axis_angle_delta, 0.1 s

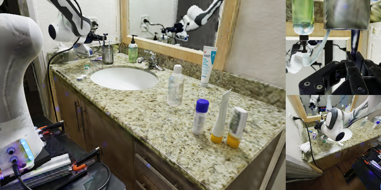R 677 441 162, 98 13 -17, -13 99 -1, 12. Camera -92 -580 377, 67 60 -43, 67 -74 2

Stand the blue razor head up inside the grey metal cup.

position: 0.6 -0.1 -1.6; rotation: 0.76 -0.54 -0.35 0.9; gripper: 0.0
